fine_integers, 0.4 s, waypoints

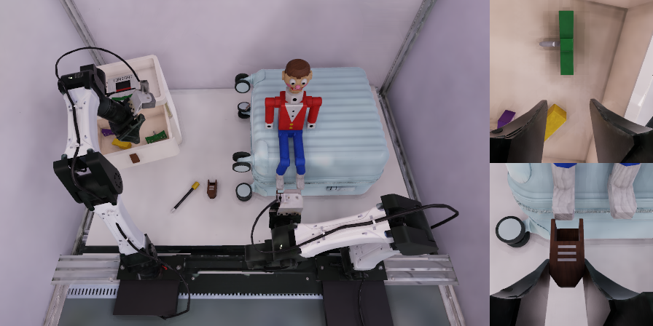R 141 -97 170, 96 0 -28, 0 -100 0, 31. L 365 356 230, 21 -41 -89, -89 -46 0, 41. Camera -198 -24 971, 52 4 -85, 1 -100 -4
14060,-9720,16988,-25119,-46,-18842,3069,36468,35581,23020,24208,-14645,5923,4135

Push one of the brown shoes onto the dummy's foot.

14069,-9726,16988,-25121,-40,-18844,0,36577,34867,23391,23935,-14641,6298,4036
